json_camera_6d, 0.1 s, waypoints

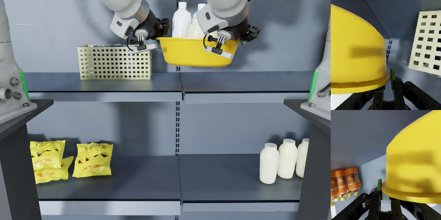R 235 -222 870, 37 21 90, -83 -36 43, 17. L -16 -252 969, 41 22 89, -91 17 38, 16. Camera 565, 0 -96 -29
{"right": {"position": [0.235, -0.222, 0.870], "rotation": [-0.410, 0.911, -0.038, -0.832, -0.356, 0.425], "gripper": 0.017}, "left": {"position": [-0.016, -0.252, 0.969], "rotation": [0.065, 0.961, -0.268, -0.911, 0.167, 0.378], "gripper": 0.016}}

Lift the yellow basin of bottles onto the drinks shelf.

{"right": {"position": [0.296, -0.228, 0.921], "rotation": [-0.408, 0.912, -0.036, -0.847, -0.363, 0.388], "gripper": 0.000}, "left": {"position": [0.042, -0.253, 1.012], "rotation": [0.063, 0.969, -0.240, -0.926, 0.146, 0.347], "gripper": 0.000}}
